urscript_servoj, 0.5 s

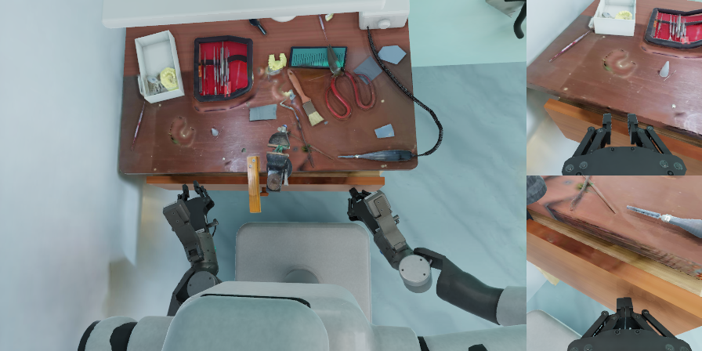R joints 14 69 -87 -116 44 -16 -32, 282 -149 -56, 74 44 -51, 51 -86 -1, 0. L joints 49 24 26 -133 -13 3 53, 282 239 46, 86 31 -40, 34 -94 -1, 20. Camera 170 -70 973, 15 14 -98, 2 -99 -14
servoj([0.2418, 1.2083, -1.5116, -2.0258, 0.7640, -0.2804, -0.5663]) # right
rq_move(255) # right
servoj([0.8586, 0.4216, 0.4476, -2.3177, -0.2293, 0.0495, 0.9218]) # left
rq_move(183) # left

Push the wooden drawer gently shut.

servoj([0.2785, 1.1946, -1.4854, -2.0051, 0.8008, -0.2586, -0.5347]) # right
